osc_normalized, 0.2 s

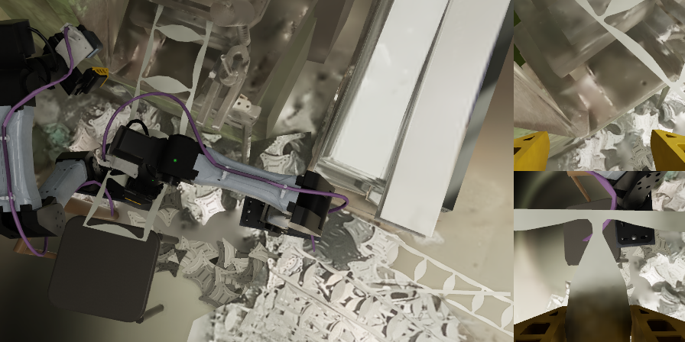R -9 75 943, -25 49 -84, 95 -4 -30, 35. L 231 218 992, 60 -39 -69, -66 -74 -15, 64. Camera -109 -204 1969, 17 3 -98, 20 -98 0

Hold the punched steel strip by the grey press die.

[-0.170, -0.024, 0.011, -0.003, 0.000, 0.023, 1.00, -0.034, -0.094, 0.031, 0.053, 0.006, -0.222, -0.36]
